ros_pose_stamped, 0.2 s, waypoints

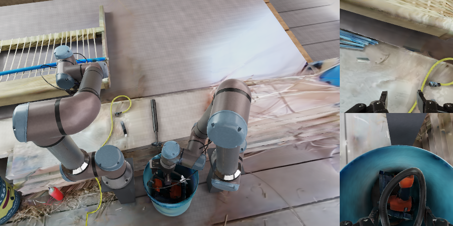R -15 36 51, 0 8 -100, 100 -2 0, 71. L 423 435 250, 0 0 -100, 36 -93 0, 49. Camera -491 78 1363, 55 -7 -83, -13 -99 0
right_pose: {position: {x: -0.0151, y: 0.0358, z: 0.0508}, orientation: {x: -0.715, y: -0.698, z: -0.029, w: 0.030}}
right_gripper: {position: 0.0709}
left_pose: {position: {x: 0.4225, y: 0.4347, z: 0.2497}, orientation: {x: 0.983, y: 0.183, z: 0.000, w: 0.001}}
left_gripper: {position: 0.0494}

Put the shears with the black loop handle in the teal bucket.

right_pose: {position: {x: -0.0143, y: 0.0361, z: 0.0279}, orientation: {x: -0.715, y: -0.698, z: -0.030, w: 0.031}}
right_gripper: {position: 0.0310}
left_pose: {position: {x: 0.4226, y: 0.4347, z: 0.2497}, orientation: {x: 0.983, y: 0.184, z: 0.000, w: 0.001}}
left_gripper: {position: 0.0502}
